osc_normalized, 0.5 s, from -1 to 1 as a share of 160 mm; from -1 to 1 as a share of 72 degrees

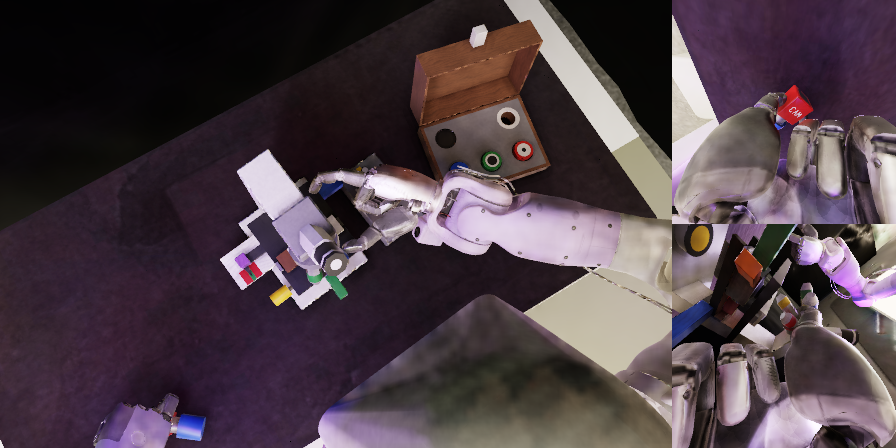R 392 -51 160, 7 96 -26, -99 9 7, 88, tips -68 -43 199, -68 -145 199, -28 -76 100, -9 -79 93, 10 -87 83. L 283 358 51, 16 20 -97, 76 -64 -1, 34, tips -51 75 197, -50 119 198, -23 75 103, -3 77 97, 16 85 87. Camera 247 38 952, 17 -11 -98, -54 -84 0

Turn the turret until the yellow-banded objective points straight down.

[-0.044, 0.018, 0.020, 0.000, 0.000, 0.000, -0.91, 0.000, 0.000, 0.000, 0.000, 0.000, 0.000, 0.000, 0.000, 0.000, 0.000, 0.000, 0.000, 0.000, 0.000, 0.000, 0.000, 0.000, 0.000, 0.000, 0.000, 0.000, 0.59, 0.000, 0.000, 0.000, 0.000, 0.000, 0.000, 0.000, 0.000, 0.000, 0.000, 0.000, 0.000, 0.000, 0.000, 0.000]
